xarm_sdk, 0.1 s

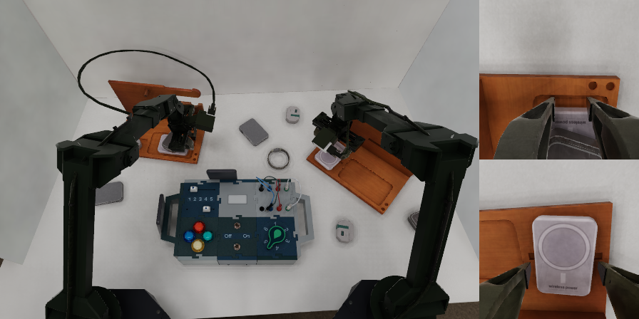R 446 -285 47, -8 -6 -100, 74 66 -10, 68. L 492 154 37, -2 -14 -99, -99 17 -1, 29. Camera -3 -1 871, 46 0 -89, -3 -100 -2
right.set_servo_cartesian([445.6, -284.9, 47.1, -174.4, -0.5, 131.7])
right.set_gripper_position(847)
left.set_servo_cartesian([491.7, 154.4, 36.7, -179.6, -8.2, -99.6])
left.set_gripper_position(361)

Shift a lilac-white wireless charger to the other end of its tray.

right.set_servo_cartesian([439.8, -288.7, 32.7, -173.3, -1.4, 131.7])
right.set_gripper_position(850)
left.set_servo_cartesian([490.8, 154.5, 33.8, -179.8, -8.3, -99.6])
left.set_gripper_position(366)
